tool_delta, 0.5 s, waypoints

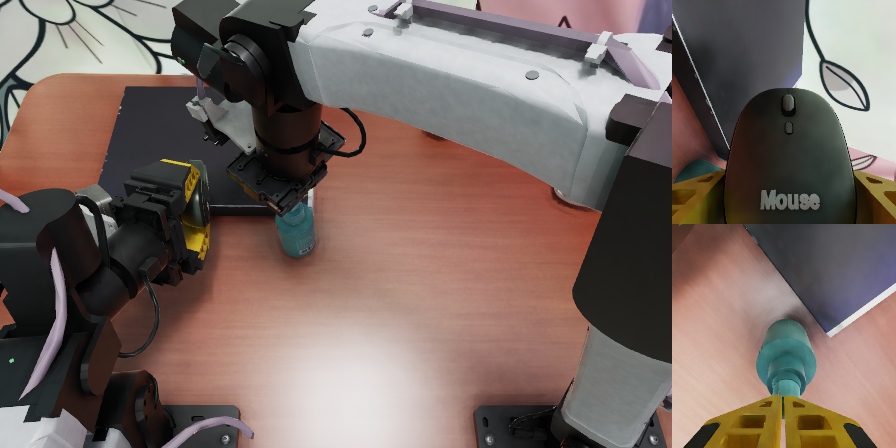R -58 452 273, -11 99 9, 62 0 78, 0. L -164 458 268, 34 41 85, 1 -90 43, 57. Camera 581, -1 89 46, 100 1 0

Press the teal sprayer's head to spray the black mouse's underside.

R504500474500496500500 L512500504506500515494
